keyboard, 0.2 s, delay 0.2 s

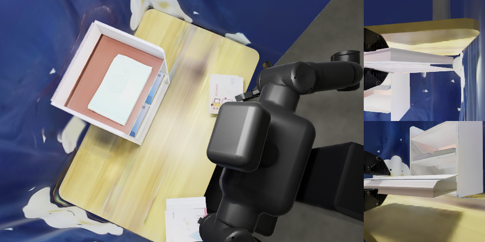R 249 1229 319, -96 2 -30, 1 100 1, 22. L 80 1236 -203, -87 1 49, -1 -100 1, 25. Camera 1287, 0 98 18, 100 0 0

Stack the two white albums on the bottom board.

R> a17 r2 w2 e2 l1 x18 L> a3 w17 e2 x20
